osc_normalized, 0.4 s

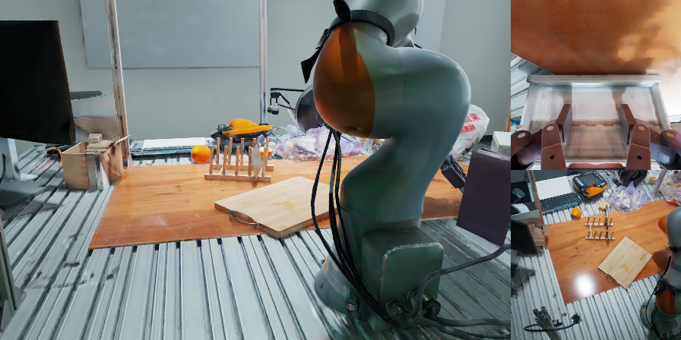R 288 -401 49, -39 -55 -73, 81 -58 0, 56. Camera -584 314 407, 94 -17 -29, -18 -98 0

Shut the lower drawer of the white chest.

[-0.089, -0.122, -0.007, 0.000, 0.000, 0.000, -0.29]
